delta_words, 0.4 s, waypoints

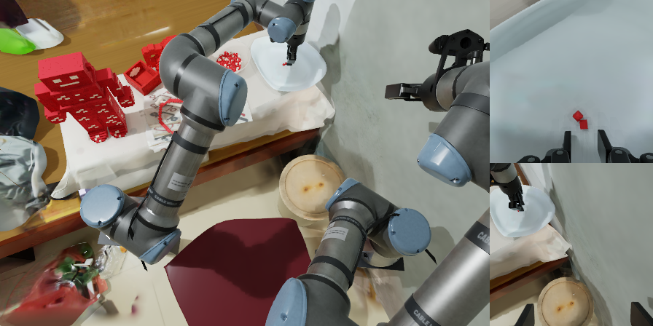R 382 605 403, 4 87 50, 100 1 -9, 88. L 192 1008 833, 0 100 0, 9 0 100, 28. Camera 1039, 2 93 37, 100 -2 0

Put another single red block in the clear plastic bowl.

L left 1 down 2 close 13
